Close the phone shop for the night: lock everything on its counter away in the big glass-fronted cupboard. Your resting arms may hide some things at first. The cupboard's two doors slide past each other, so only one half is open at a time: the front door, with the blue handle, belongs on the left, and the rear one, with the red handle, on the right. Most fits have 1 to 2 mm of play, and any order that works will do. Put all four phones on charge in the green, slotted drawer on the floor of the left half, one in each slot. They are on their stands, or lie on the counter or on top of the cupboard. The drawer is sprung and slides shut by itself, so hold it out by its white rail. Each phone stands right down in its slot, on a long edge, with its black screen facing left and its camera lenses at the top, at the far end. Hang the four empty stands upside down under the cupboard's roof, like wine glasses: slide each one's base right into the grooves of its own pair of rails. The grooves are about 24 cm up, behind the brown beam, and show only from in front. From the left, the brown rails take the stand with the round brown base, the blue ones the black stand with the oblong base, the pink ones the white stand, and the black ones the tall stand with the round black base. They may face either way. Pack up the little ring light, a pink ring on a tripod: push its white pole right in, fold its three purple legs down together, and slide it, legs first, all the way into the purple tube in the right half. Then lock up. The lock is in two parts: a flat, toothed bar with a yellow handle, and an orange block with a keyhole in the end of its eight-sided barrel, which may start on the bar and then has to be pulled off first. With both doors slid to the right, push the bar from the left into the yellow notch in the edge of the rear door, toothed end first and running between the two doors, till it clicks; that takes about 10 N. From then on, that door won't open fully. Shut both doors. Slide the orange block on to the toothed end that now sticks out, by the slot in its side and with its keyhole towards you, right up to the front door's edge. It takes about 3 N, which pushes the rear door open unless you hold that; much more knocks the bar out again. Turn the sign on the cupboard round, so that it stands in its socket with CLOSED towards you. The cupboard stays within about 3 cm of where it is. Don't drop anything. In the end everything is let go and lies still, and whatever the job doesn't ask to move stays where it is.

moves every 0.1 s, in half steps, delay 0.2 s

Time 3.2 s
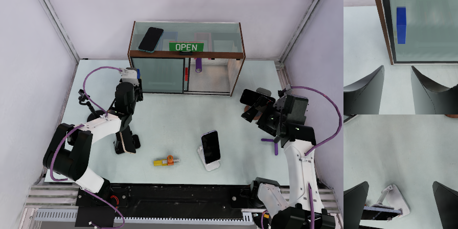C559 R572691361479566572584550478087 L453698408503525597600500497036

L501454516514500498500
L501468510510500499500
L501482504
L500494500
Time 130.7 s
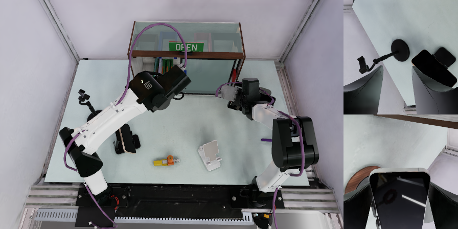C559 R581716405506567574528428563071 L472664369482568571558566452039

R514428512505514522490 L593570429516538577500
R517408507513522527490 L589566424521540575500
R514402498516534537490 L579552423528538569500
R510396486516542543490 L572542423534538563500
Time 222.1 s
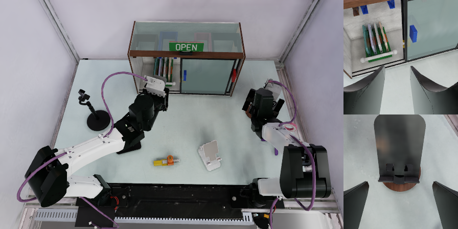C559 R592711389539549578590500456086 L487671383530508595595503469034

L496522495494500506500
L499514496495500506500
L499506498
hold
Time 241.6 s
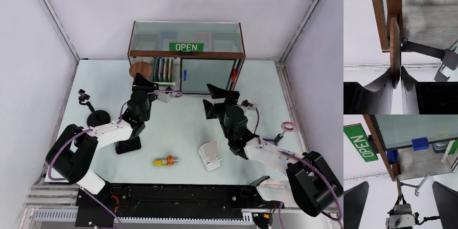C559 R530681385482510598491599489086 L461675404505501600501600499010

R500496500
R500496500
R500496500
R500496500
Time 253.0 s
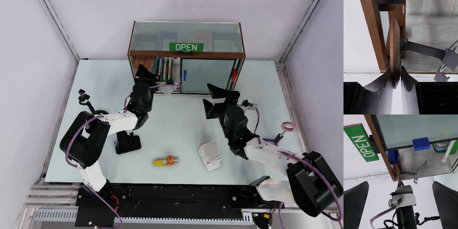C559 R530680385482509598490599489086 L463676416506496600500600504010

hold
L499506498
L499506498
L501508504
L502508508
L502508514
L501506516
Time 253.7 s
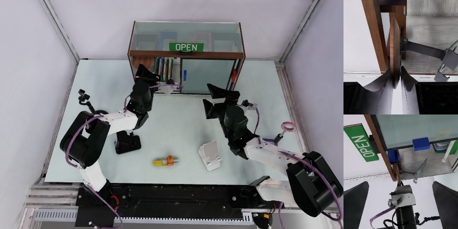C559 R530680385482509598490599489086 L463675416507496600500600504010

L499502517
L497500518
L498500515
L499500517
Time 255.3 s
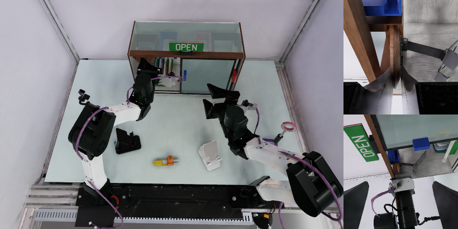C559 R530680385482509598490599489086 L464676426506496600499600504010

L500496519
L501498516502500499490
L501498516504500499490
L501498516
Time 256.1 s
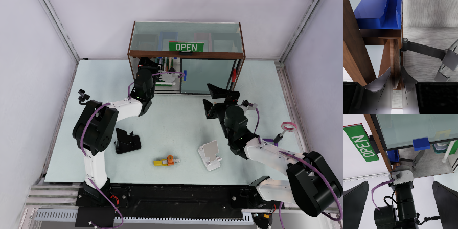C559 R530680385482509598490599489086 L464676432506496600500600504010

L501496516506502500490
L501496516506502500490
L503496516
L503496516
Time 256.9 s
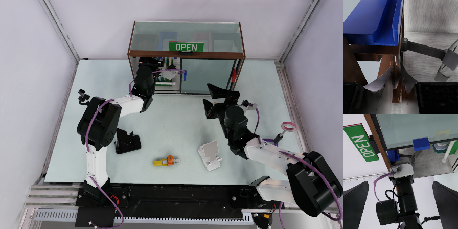C559 R530680385482509598490599489086 L464677437506493600500600507010

L501496516
L500500500500500500490
hold
hold
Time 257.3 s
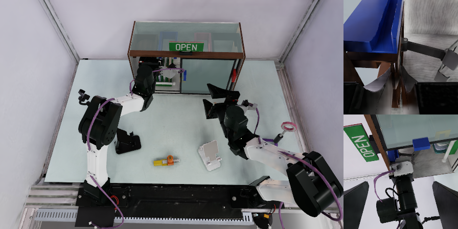C559 R530680385482509598490599489086 L464677438506492600501600508010

hold
L500500500500500500522
L500500500500500500522
L500500500500500500520
L499494498
L499492498
L499492498
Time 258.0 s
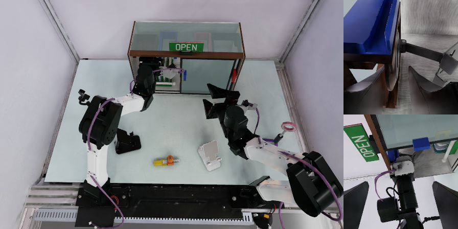C559 R530680385482509598490599489086 L464678439506493600501600507029

L499492498
L499492498
L499492498
L495484470506498498500
L490474442510494497500
L490472436510494497500
L485476427505494496500
L492484429503496497500
L492488429501496496500
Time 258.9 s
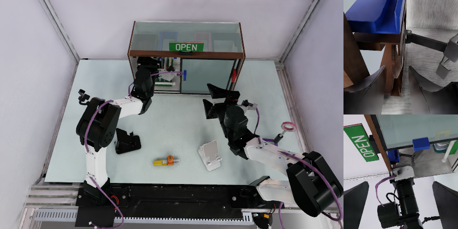C559 R530680385482509598490599489086 L463676434505490599500600510030

L493494439
L496498449
L499502456497498499500
L499506458
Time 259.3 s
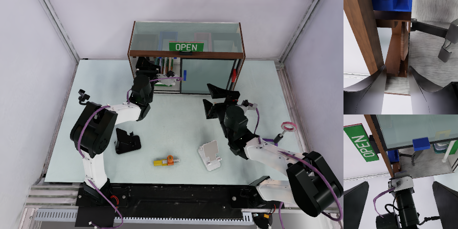C559 R530680385482509598490599489086 L462674426505489599501599511030

L498508461
L499510463496500499500
L499520465492500500500
L501536468486500502500
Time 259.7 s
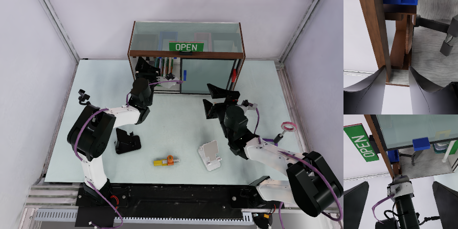C559 R530680385482509598490599489086 L462672422505487599501599513030

L502544474485500505500
L502546480485500505500
L501546483485498505500
L502544485485498505500
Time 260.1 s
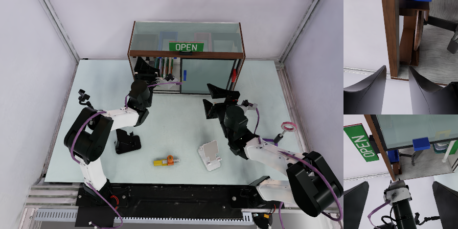C559 R530680385482509598490599489086 L462670420506485599502599515030

L502542485484498503500
L502542485484498503500
L500538487487498504500
L498530494489498504500
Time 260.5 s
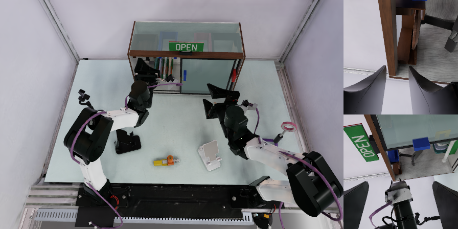C559 R530680385482509598490599489086 L462672419506486599502599513030

L497522499492498500500
L498514501
L500506500
hold
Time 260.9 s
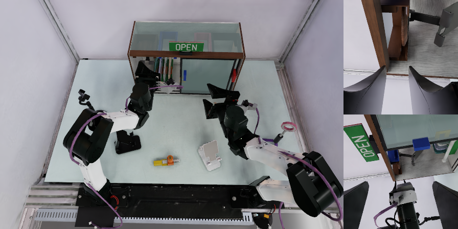C559 R530680385482509598490599489086 L462675417506491599499600509030

hold
hold
hold
L501524496481510514521
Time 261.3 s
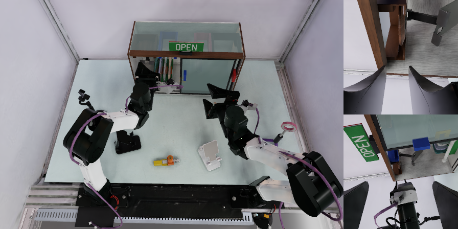C559 R530680385482509598490599489086 L462676417505492600500600508030

L503548489461520529521
L488552474449524533514
L480546462445526532500
L458554454441524531500
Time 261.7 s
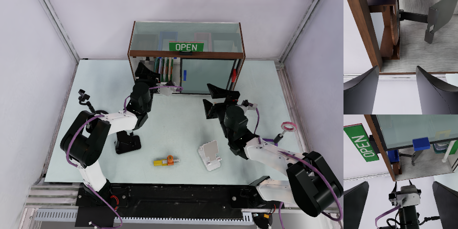C559 R530680385482509598490599489086 L463678416509501600496600499050

L448570447436524530500
L437592438429524527500
L429608428424524524500
L424620411417524516500
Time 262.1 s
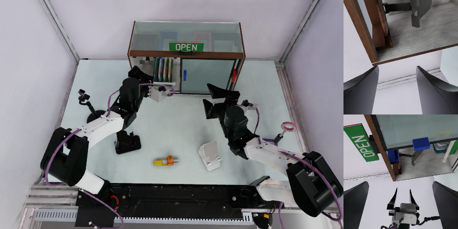C559 R530680385482509598490599489086 L456678409517524596485597479051

L422620397415522510500
L422616380414520500500
L425606368415516491500
L437592360419514481500
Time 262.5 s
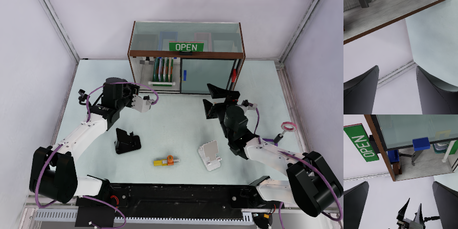C559 R530680385482509598490599489086 L442690397519555582479583449051

L448578355420510473500
L468560351425508463500
L480542349427504456500
L496526353432496444500
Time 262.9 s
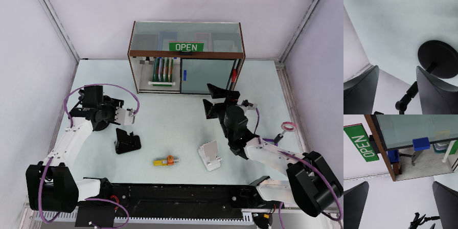C559 R530680385482509598490599489086 L427703379523579557485561422051

L508514357434490437500
L517502373441482431500
L522488390446476429500
L524490421454470433500
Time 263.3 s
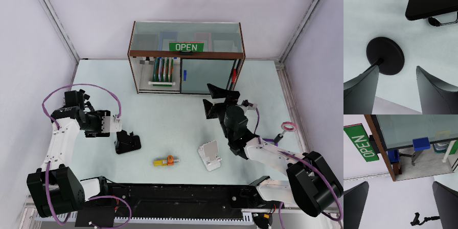C559 R530680385482509598490599489086 L421708359536587535504536407051

L522494445457466438500
L527512485472472450500
L526524517482478462500
L540532515487490473500
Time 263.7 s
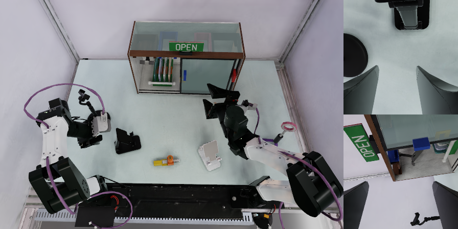C559 R530680385482509598490599489086 L419709348551582526526514404051

L550540499487498479500
L549530489488502483500
L535514491493500483500
L518500498498498486500
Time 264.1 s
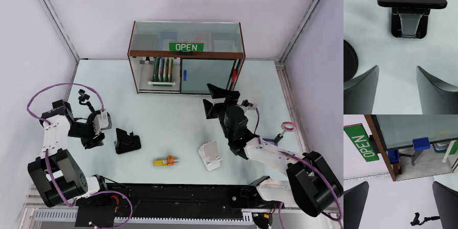C559 R530680385482509598490599489086 L423714349555580523532505405051

L516496499498498486500
L518496497496500487500
L517498495495500485500
L517498495496500487500
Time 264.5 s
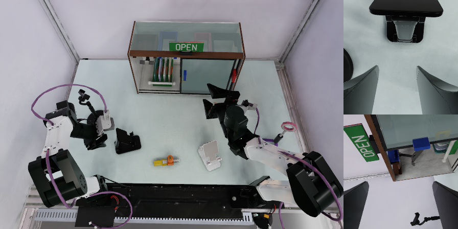C559 R530680385482509598490599489086 L424715349556580523532504405051

L513500494495500489500
L510502493496500493500
L506502494494500495500
L503502495
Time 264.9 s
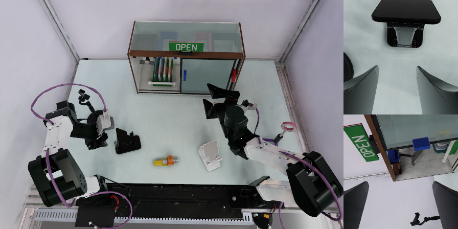C559 R530680385482509598490599489086 L426715349559577523533503406051

L501502496
hold
hold
hold
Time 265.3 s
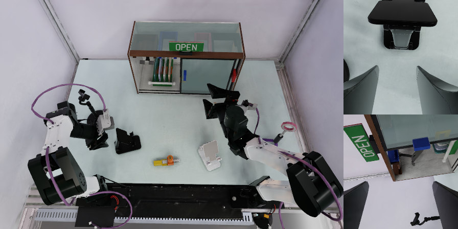C559 R530680385482509598490599489086 L426715348561577521533501405051

hold
L506504500501506502500
L516510499501512502500
L521518502501510502500
L524526503501510502500
L521530508
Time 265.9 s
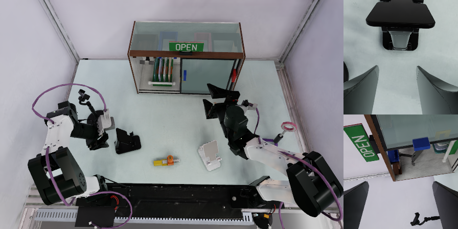C559 R530680385482509598490599489086 L428715348561577520531500405051

L517530515
L509520516
L508520518505498503500
L508518518505498503500
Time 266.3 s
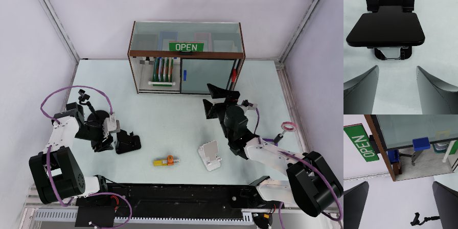C559 R530680385482509598490599489086 L432719347562577516527498404051

L511520515
L511520515
L509518516
L509518516
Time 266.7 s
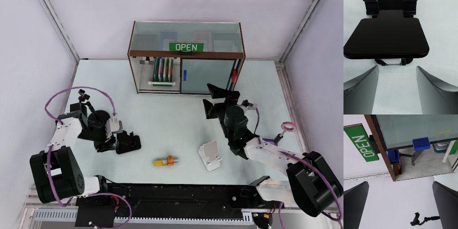C559 R530680385482509598490599489086 L433721347562577516527498404051

L509516516
L505512515
L500508515
L498506513
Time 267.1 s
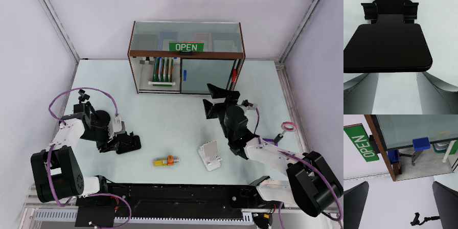C559 R530680385482509598490599489086 L435723348562577516527498404051

L499506511
L499504509503498503460
L499504509503500503460
L500504506503500503461
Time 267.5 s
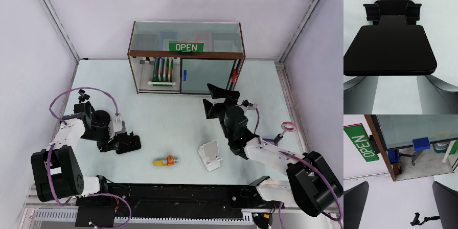C559 R530680385482509598490599489086 L435724349562577517528499404045

L499504504503500501477
L497504503501500502476
L497504503501500504476
L497504503
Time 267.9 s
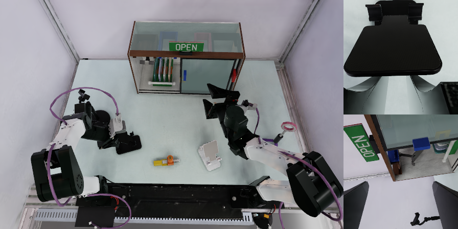C559 R530680385482509598490599489086 L435724349562577518528499404024

L497504503
L496504501
L496504501
L496504501
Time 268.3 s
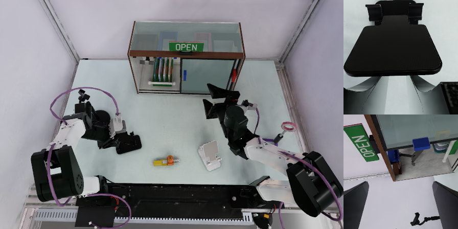C559 R530680385482509598490599489086 L435724349562576518528499404024

L496504501
L496504501
L496504501
R468514498495478478460 L498492494499502503490
R438528496493458456460 L499478490496502501490
R415530495492442442460 L503456497501502497490
R408532495494434435486 L509432508507504496490
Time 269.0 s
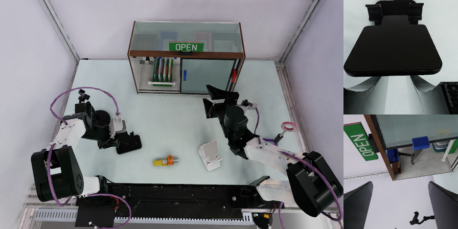C559 R528681385479510597493599488062 L436724350562576518528499404024

R414538487498428434491 L517408541527508494490
R421544481501426435500 L524390576549512489490
R428540470504422438500 L540382594562518483490
R432536465507420441500 L555376600569524474490
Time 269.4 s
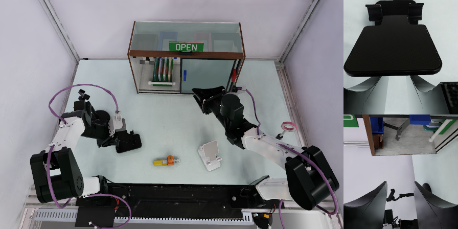C559 R516680386456518588521597491035 L436719351562576518527501404024

R441526458513416448500 L570360602576532470490
R448522454517414453500 L578342601583536465490
R457516449518414459500 L583322591589542464490
R462510447520414464500 L588308579592544461490
